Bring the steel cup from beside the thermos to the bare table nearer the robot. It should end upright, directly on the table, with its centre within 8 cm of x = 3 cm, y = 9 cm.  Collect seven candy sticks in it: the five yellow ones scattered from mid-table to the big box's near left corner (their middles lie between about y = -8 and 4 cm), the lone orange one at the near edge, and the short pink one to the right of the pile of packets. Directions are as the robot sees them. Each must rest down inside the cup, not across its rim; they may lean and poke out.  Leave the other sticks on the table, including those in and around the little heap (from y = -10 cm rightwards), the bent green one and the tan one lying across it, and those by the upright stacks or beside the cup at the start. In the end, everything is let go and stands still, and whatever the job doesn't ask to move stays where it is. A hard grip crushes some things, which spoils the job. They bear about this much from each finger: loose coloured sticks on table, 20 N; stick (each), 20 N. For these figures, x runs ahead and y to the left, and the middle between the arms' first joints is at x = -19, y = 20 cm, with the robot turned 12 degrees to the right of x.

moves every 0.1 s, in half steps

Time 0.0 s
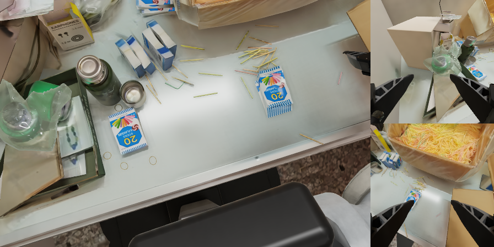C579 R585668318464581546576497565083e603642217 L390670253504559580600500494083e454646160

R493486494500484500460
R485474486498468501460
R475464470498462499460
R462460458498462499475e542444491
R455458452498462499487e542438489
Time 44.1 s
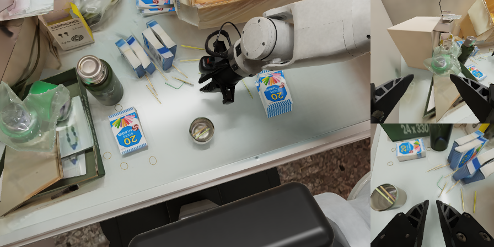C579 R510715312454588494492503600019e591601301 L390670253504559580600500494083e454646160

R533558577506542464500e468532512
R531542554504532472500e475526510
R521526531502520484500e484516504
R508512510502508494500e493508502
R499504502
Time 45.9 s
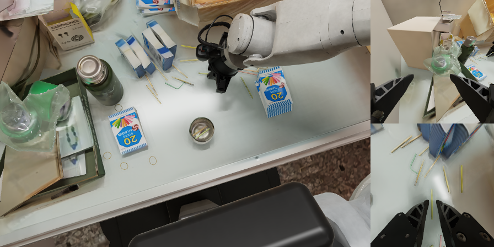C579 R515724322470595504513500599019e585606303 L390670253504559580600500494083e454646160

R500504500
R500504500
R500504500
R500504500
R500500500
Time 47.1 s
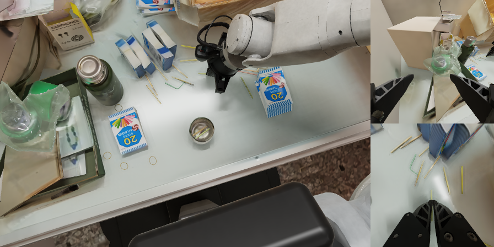C579 R514725322469595504513500599003e585606303 L390670253504559580600500494083e454646160

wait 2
R501490496498496506500
R500480492497490512500
R497470481495482519500
R492464469493478525500
R495464459493478527500
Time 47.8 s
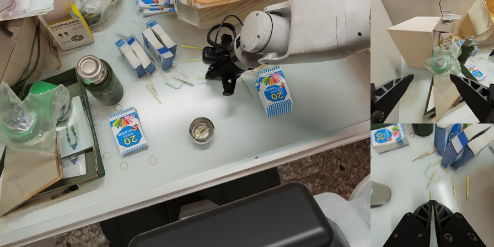C579 R513719316454589494498505600003e591604301 L390670253504559580600500494083e454646160

R492466454492476529500
R491466450492476529500
R492466452493476527500
R493466450493476527500
R492468452493478527500
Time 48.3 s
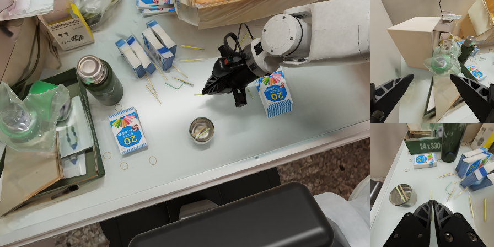C579 R510709303436573476474508596003e597603297 L390670253504559580600500494083e454646160

R494470448493478527500
R494470448493476527500
R493470450491476526500
R492470452491476526500
R493470450493476527500
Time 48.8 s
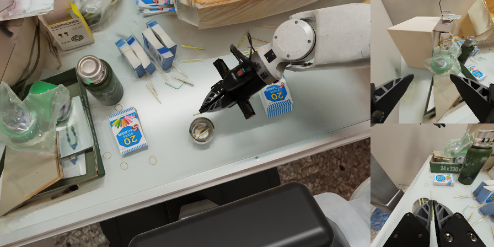C579 R508701291428555458453507588003e598604296 L390670253504559580600500494083e454646160

R493470450493476527500
R495476459494478523500
R494480467494480521500
R497490482496490513500
R499500496
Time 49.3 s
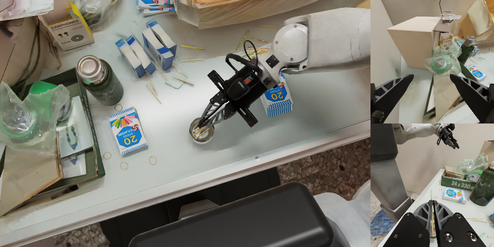C579 R506696281427537442438500579003e595608297 L390670253504559580600500494083e454646160

hold
hold
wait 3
R501520502e491512504
R501564504e469542506
R500598500e455566504
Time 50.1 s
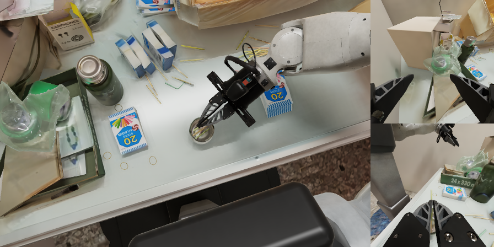C579 R506701282427537443438499579003e593612298 L390670253504559580600500494083e454646160

R502586494e463560498
R504542495e484528498
R501510498
hold
hold
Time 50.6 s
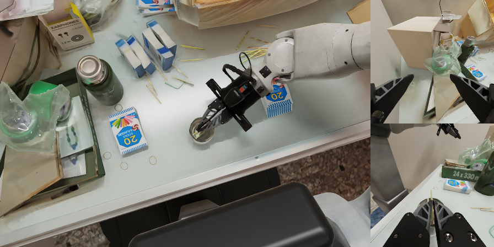C579 R506711282427537443439500579003e588619298 L390670253504559580600500494083e454646160

hold
R500496500501498498519
R500494500500498500519
R500482500500506492511
R502476501501514482500
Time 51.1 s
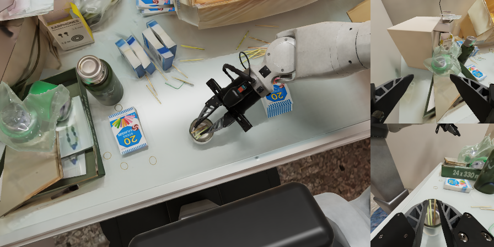C579 R506710282427541445441503581021e590616297 L390670253504559580600500494083e454646160

R499470502503518476500
R498474499501520473500
R498474499501520473500
R500474500501522473500
R499472502501522473500
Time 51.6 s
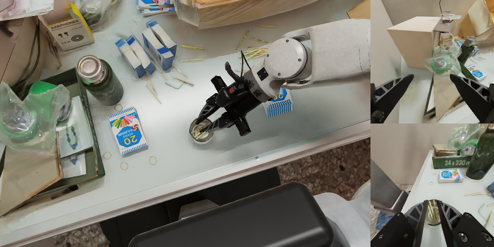C579 R507705282432561460460515591021e600606294 L390670253504559580600500494083e454646160

R501474502499520473500
R504476507501520473500
R508478510501520473500
R509480511501522473500
R508482515502522471500
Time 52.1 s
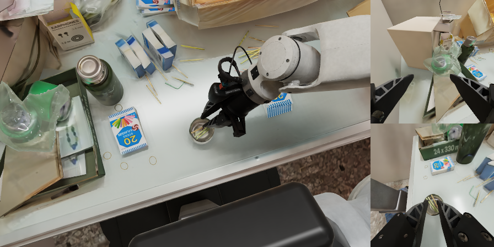C579 R510701285444578473485522596021e604600292 L390670253504559580600500494083e454646160

R508484515502520471500
R506484516501520473500
R505486512501518475500
R504488509502516478500
R501492504501508488500e498504501
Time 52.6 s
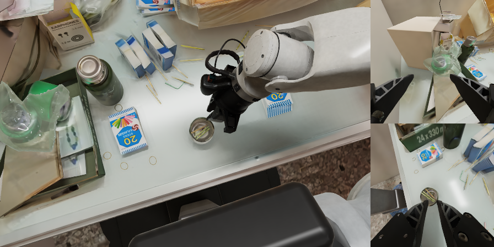C579 R512698288460590482507522597021e603598293 L390670253504559580600500494083e454646160

R496494499
hold
hold
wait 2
R505506505499504498500e499500502
R514524518498510491500e489502509
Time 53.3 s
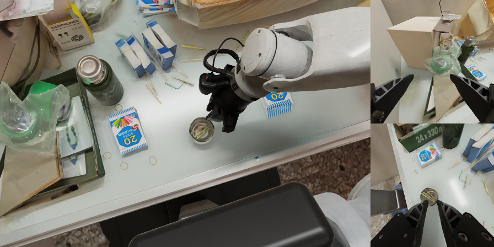C579 R512699289461591482509523597021e601599294 L390670253504559580600500494083e454646160

R527546537497516481500e473504522
R541562549496522470500e458504532
R551570562498528462500e446506537
R560572568501530459500e440506537
R565566572502528457500e437506534
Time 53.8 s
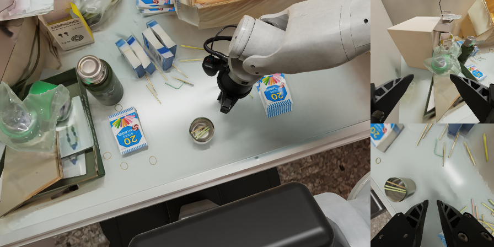C579 R524714303487598486538518591021e590600301 L390670253504559580600500494083e454646160

R566554570503526457500e435504532
R559540566506524462500e439504527
R549528557507518469500e447502521
R535516547507512475500e456502515
R521506531504508485500e473502509
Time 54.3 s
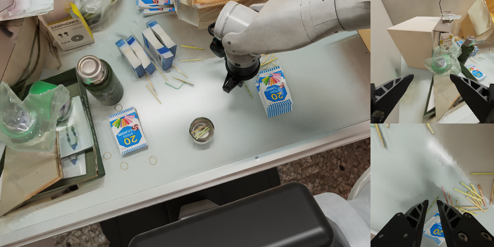C579 R536723316513599490556501583021e577601307 L390670253504559580600500494083e454646160

R508502515502504494500e489500503
R504500507
hold
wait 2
R499502502500498500500
R498504501
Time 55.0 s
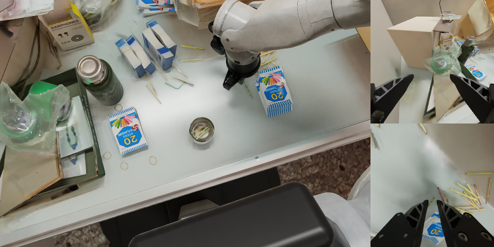C579 R537723317514598490557500583021e575601307 L390670253504559580600500494083e454646160

R498506501500496500500
R499508498e473486507
R501508498500496500500e468482510
R503502505
R503502505
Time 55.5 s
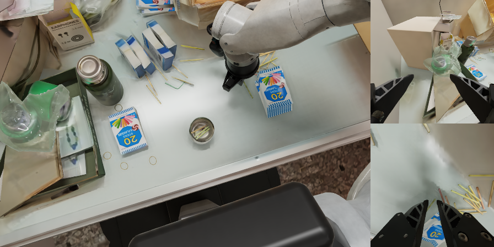C579 R537724317514598490554500584021e571599309 L390670253504559580600500494083e454646160

R499504502
R500504500e480492505
R501506498e478490506
R500500500
hold
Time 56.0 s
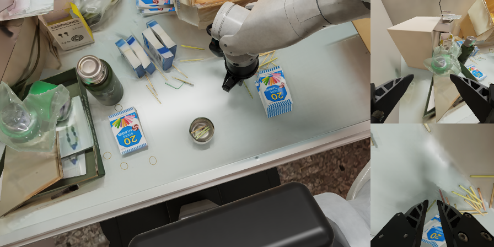C579 R536725317514599490554500584021e568597309 L390670253504559580600500494083e454646160

hold
hold
hold
R499502502500500500484
R499504502500500500484
R500502500500500500493
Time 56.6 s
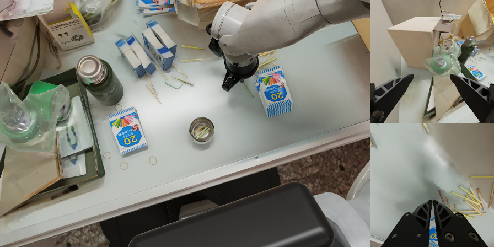C579 R536725317514599491554500584005e568597309 L390670253504559580600500494083e454646160

hold
hold
hold
R499494496498494506506
R495484495497488510500
R491476489497480518500e517466498
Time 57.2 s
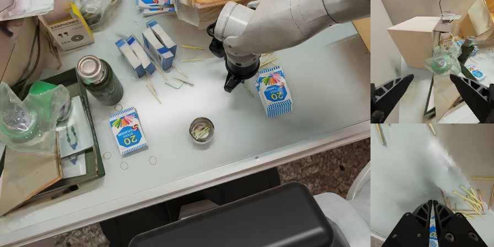C579 R535723316509599490548504587005e571595309 L390670253504559580600500494083e454646160

R482472483497474524500e520462495
R484470477496472522500
R476472473496472522500
R473472472496472524500
R475474470496470524500
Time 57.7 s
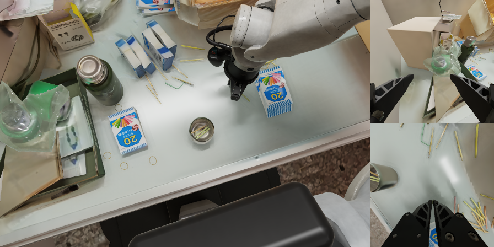C579 R529716310491599487521515597005e576587307 L390670253504559580600500494083e454646160

R476474473496472522500
R475474470496472522500
R475474470496472524500
R475474470496472524500
R474474472496472524500
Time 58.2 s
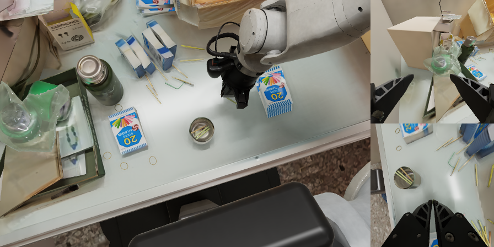C579 R521709302474594479491520598004e580583306 L390670253504559580600500494083e454646160

R474474472496472524500
R477476471496472522500
R477476471498472522500
R474474472497472524500
R475474470496472524500
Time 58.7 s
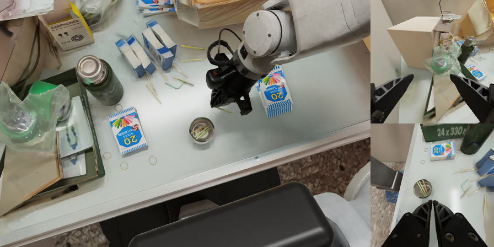C579 R514703294461586467462517591004e581582305 L390670253504559580600500494083e454646160

R474476472496472522500
R474476474496470522500
R474476472496470522500
R474476472496472524500
R474478472496472524500
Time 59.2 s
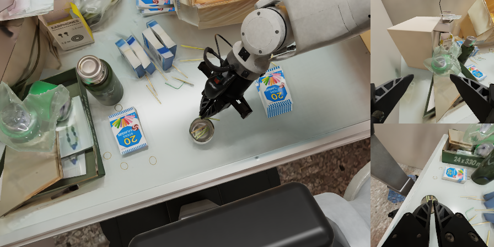C579 R507696287454575453436509576004e580583305 L390670253504559580600500494083e454646160

R474478472498472522500
R480482476499474520500
R484484481497476520500
R492494492497486510500
hold
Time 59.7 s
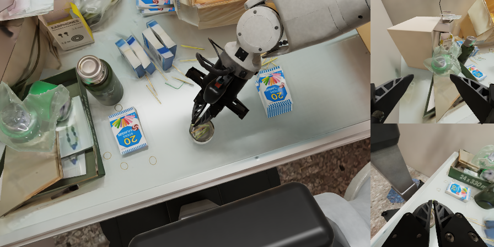C579 R503692282453567443422500563004e578585307 L390670253504559580600500494083e454646160

hold
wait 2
R501524502e493516504
R501572504e474550511
R502608499e459578514
R502594492e466568509
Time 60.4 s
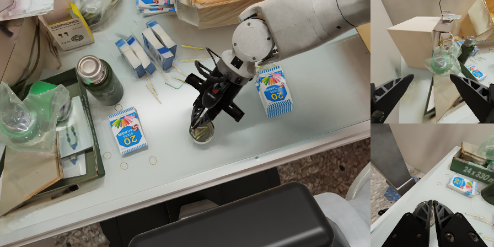C579 R503704283453567443422500563004e573593308 L390670253504559580600500494083e454646160

R502546492e485534502
R500510500
hold
hold
hold
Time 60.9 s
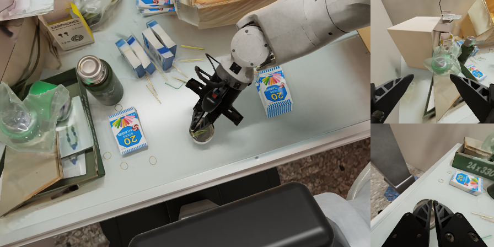C579 R503710282454567442422501563004e571598309 L390670253504559580600500494083e454646160

hold
R499496502502500501517
R500494500502500501517
R498484499500512500511
R500474500500524500500
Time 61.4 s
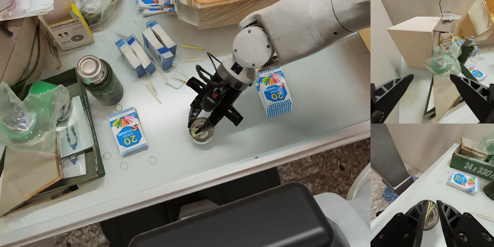C579 R503708282450568446426500567021e574596308 L390670253504559580600500494083e454646160

R500476500500528500500
R501480498498528499500
R501486496498524501500
R501488498499522502500
R501494498500514500500
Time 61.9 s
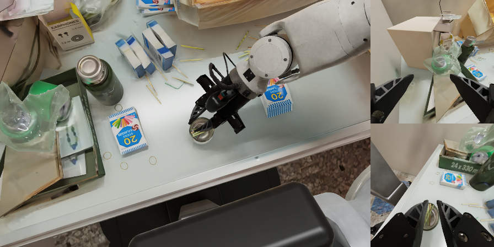C579 R503704283439567458443499582021e583593305 L390670253504559580600500494083e454646160

R501496496
hold
hold
hold
R490504512500508500500e498506499
R469512545499530504500e500520500
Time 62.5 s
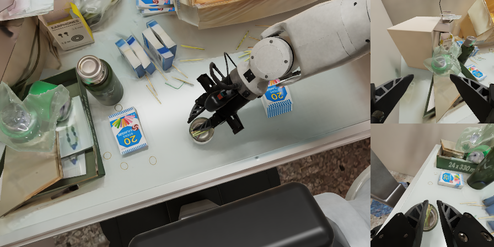C579 R502704283438567460445499584021e584593305 L390670253504559580600500494083e454646160

R450524590498556508500e505540497
R456540629496576507500e508556492
R481556652497586503500e512564487
R518568659499590498500e513564483
R550570640497584495500e514558481
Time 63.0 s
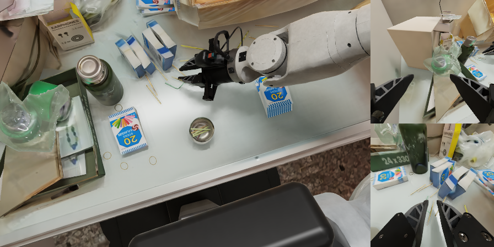C579 R497716321425564515519499598021e586607302 L390670253504559580600500494083e454646160

R562562604496566493500e511544482
R549542561497542495500e508528488
R521518522499516498500e504512495
R504506501
hold
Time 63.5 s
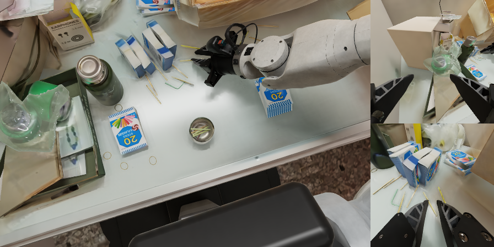C579 R505723333433567532543500590021e588612300 L390670253504559580600500494083e454646160

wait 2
R501502498
R501504498
R501506498
R499506498
R499506498
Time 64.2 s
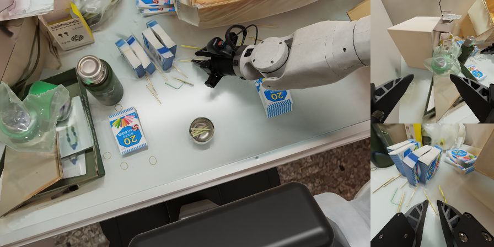C579 R505724332433567532543500590021e588613300 L390670253504559580600500494083e454646160

R498506499
R498504499
R498504499
hold
R500504500
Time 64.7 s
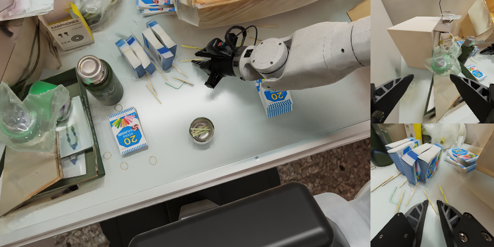C579 R505725332433567532543500590021e587614300 L390670253504559580600500494083e454646160

hold
R498504499
R499506498
R500500500
R500500500
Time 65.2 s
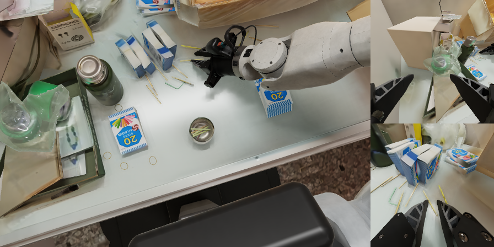C579 R504725333433567532543500590021e587614300 L390670253504559580600500494083e454646160

hold
hold
hold
R500502500500500500484
R500504500500500500484
